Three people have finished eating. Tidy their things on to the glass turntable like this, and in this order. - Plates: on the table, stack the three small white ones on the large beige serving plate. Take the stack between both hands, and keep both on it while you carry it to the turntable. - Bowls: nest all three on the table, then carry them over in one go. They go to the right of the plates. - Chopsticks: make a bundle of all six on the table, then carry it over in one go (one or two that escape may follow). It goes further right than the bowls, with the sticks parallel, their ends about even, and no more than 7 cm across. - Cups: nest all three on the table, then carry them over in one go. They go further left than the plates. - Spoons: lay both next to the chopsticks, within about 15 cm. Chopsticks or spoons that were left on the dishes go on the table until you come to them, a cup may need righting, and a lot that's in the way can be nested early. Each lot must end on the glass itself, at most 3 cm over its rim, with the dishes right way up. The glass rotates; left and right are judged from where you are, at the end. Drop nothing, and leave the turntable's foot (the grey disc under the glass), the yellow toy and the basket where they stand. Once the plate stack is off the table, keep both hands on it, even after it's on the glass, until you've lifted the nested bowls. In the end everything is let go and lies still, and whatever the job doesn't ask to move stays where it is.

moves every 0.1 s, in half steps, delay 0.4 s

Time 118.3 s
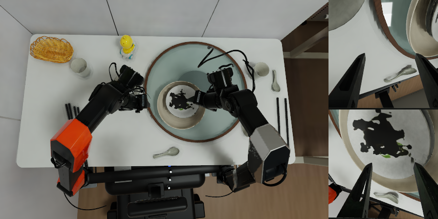C579 R536689293453587513585549481048 L486689286537593501593463506061

R436502499506518508500 L441506477502494510500
R422504494506518508500 L429506473499492512500
R448504494502510504500 L455500482500496506500
R446504496504510506500 L455502482502496506500
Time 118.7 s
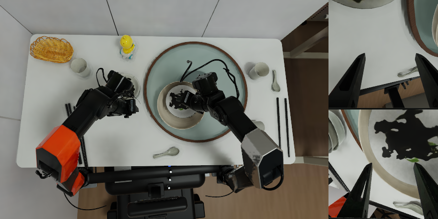C579 R524689293452585522580553471048 L475689282530596501595470510061

R436506501504520508500 L441510477502494510500
R420504494504518508500 L429512471499492512500
R446506494502510504500 L453504482500494508500
R444502497504510506500 L455506482502494508500
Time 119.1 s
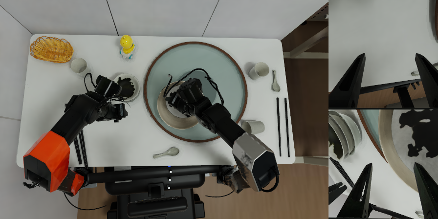C579 R513689293451582530573558463048 L464691278523597502596477514061

R436502501504520508500 L443512477502494510500
R418500496506520510500 L431516471499492512500
R444506495504510504500 L455508482500494508500
R452508502504508504500 L455510482500494508500
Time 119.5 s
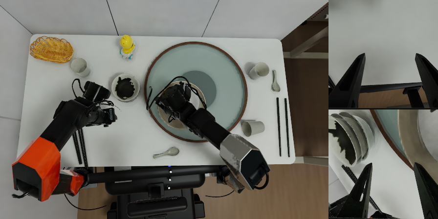C579 R501691292452579538565561455048 L454693273516599502597484518061

R450510510504516506500 L443516477502494510500
R438512509504516508500 L431520471499492512500
R458514502502508504500 L457510482502496506500
R482506501 L459514482502496504500
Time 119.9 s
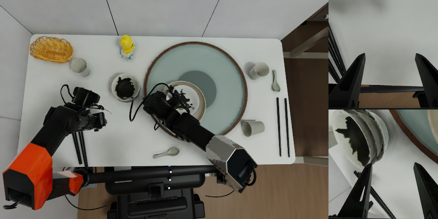C579 R490691292454576546556565449048 L443696269509600502597491522061

R496500502 L449522482502496506500
R498494502 L445524476500494506500
R498494502 L457518482
R498496502 L469520487
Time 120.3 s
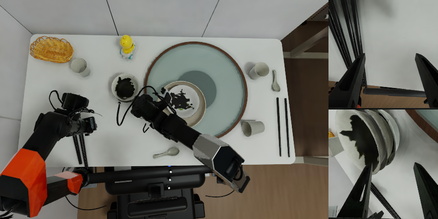C579 R482694293456574550550567445048 L433699265503600502597497525061

R498496502 L476522491
L482520491
L486516495
L488514495
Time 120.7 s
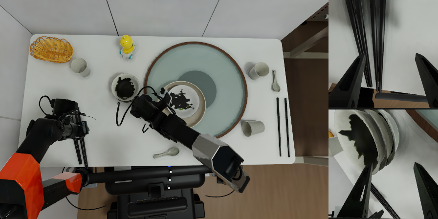C579 R481694293456574551549567445048 L424703262500600502596500527061

L490512496
L490512496
L490512498
L490510496
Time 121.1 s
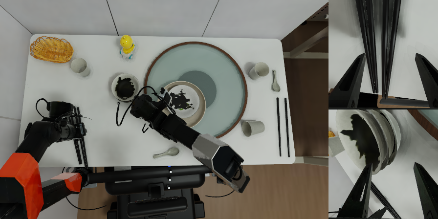C579 R481694294455574551549568445048 L421707261500600502596500528061

L494506498
hold
hold
hold
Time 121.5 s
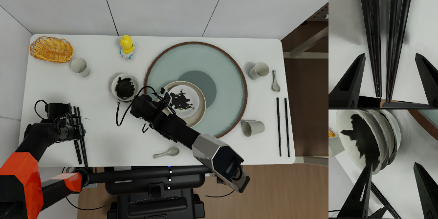C579 R481694294455574551549568445048 L419709260500600503596500528061

hold
R494512510
R487526517
R483534523
R485542521
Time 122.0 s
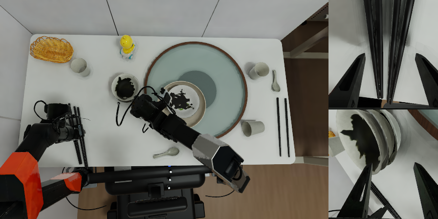C579 R481694294455574551549568445048 L419710260500600503596500528061

R489526514
R491518512
R491518512
R491516512
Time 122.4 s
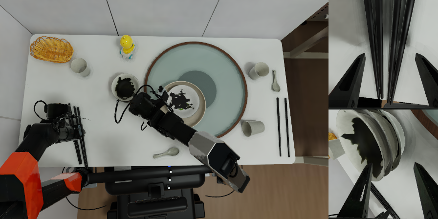C579 R479696297455573552548569445048 L419710260500600503596500528061

R494516506
R494514506
R494514508
R494516510
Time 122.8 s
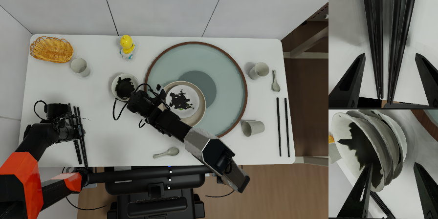C579 R477699299455573552548569445048 L419710260500600503596500528061

R494518510
R496514506
R498510502500500500460
R500506502500500500460
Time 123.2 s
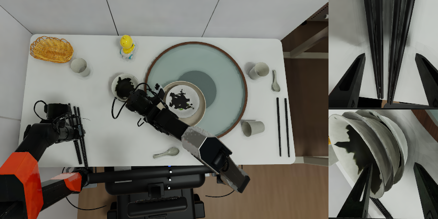C579 R476702300455573552548569445048 L419710260500600503596500528061

R500504500498498500466
R498500502500498500482
R500498502500500500482
R498500502500500500482
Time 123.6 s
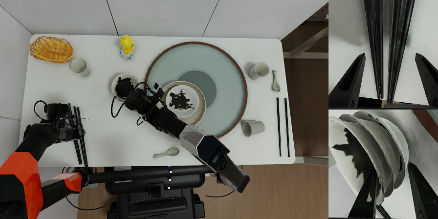C579 R475704301455573552548568445026 L419710260500600503596500528061

hold
hold
hold
hold
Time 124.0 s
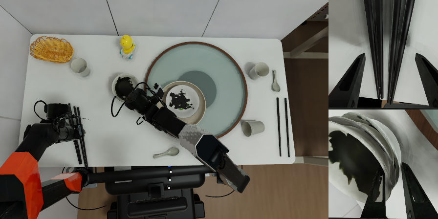C579 R475705301456574551549568445018 L419710260500600503596500528061

R500470500
R500442500
R522408507
R539382518508500510490
R559396523508502510490
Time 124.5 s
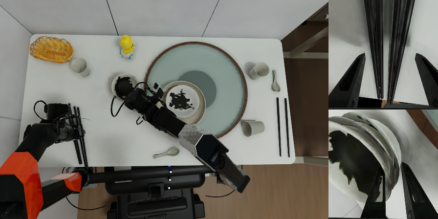C579 R475705301456574551549567444018 L419710260500600503596500528061

R565422523508502508490
R569450517504502504490
R546468512
R548468512504502506490
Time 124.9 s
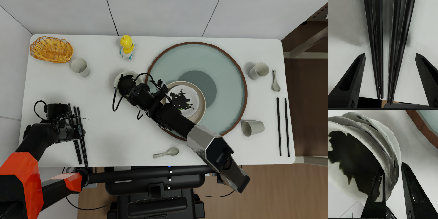C579 R483691302457576549550566444018 L419710260500600503596500528061

R559468515506500506490
R571466515506500506490
R549466518506504506490
R547470514506502506490
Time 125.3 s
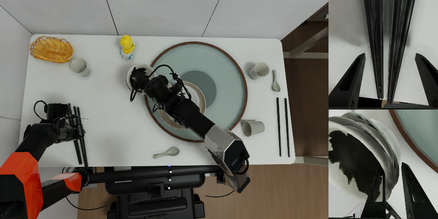C579 R493687305458576549550565443018 L419710260500600503596500528061

R555474513506498504490
R573474517506502504490
R553472518506504504490
R547474514506502506490
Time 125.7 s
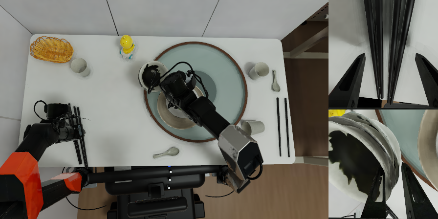C579 R505686307457576549550565443018 L419710260500600503596500528061

R555478513506498506490
R573478517506502504490
R553476516506504504490
R547476514506502504490
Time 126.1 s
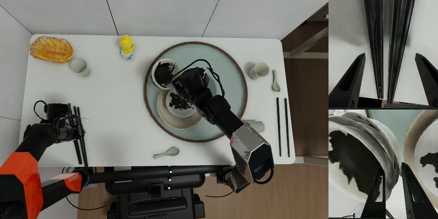C579 R516685310457576549550565443018 L419710260500600503596500528061

R555480513506498504490
R573484517506502502490
R553484514506502502490
R550484510
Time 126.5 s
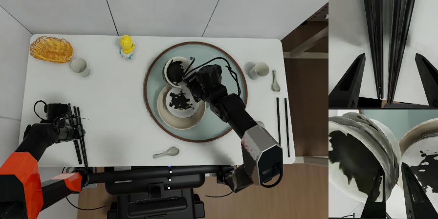C579 R528684312457576549549565443018 L419710260500600503596500528061

R558486511
R573486517
R551486514504504502490
R548488512
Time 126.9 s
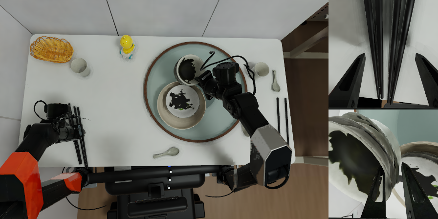C579 R539684314457575549550566443018 L419710260500600503596500528061

R557488515506498502490
R573492519
R551492516
R545502514
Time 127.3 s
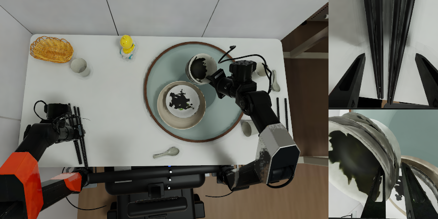C579 R551684316457576549549566443018 L419710260500600503596500528061

R549512514
R557518515
R540512512
R516514507
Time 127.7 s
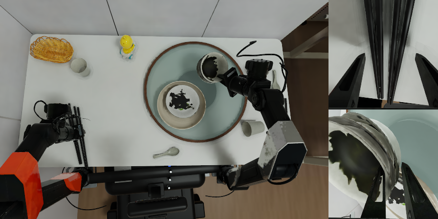C579 R562685319457575549549566443018 L419710260500600503596500528061

R502518504506498504490
R498524502
R498520500
R500512502
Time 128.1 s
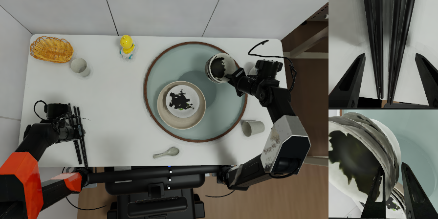C579 R571690321457575550549566442018 L419710260500600503596500528061

hold
R498500504
R496502504
R496506502
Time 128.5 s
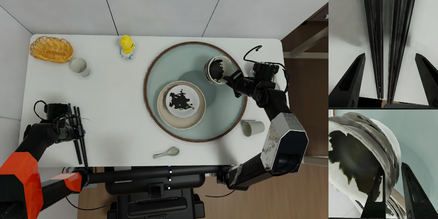C579 R571696321456575549548566443018 L419710260500600503596500528061

R496506502
R496500502
R496494504
R496492502
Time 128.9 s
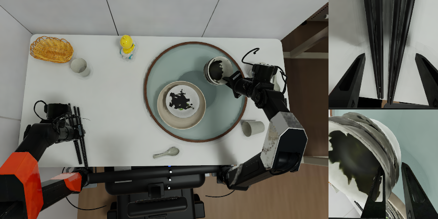C579 R572698321456575550548566443018 L419710260500600503596500528061

R496492502
R496492502
R496492502
R498494502
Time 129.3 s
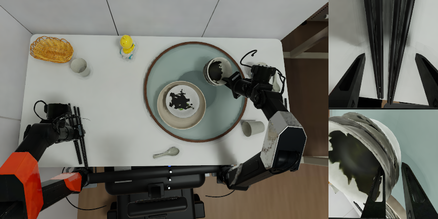C579 R571700321456574550548567443018 L419710260500600503596500528061

R500494502
R498494502
R500496500
R500496500
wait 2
